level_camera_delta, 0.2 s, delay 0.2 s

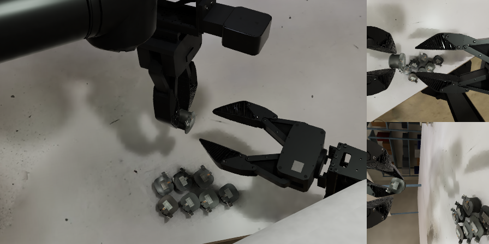R 43 657 208, -88 26 40, -42 -3 -91, 47. L -7 665 230, 7 91 -41, -46 -34 -82, 27. Camera 827, 0 95 31, 100 0 0

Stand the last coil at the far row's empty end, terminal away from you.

R479507505495502503501 L500500500500500500488
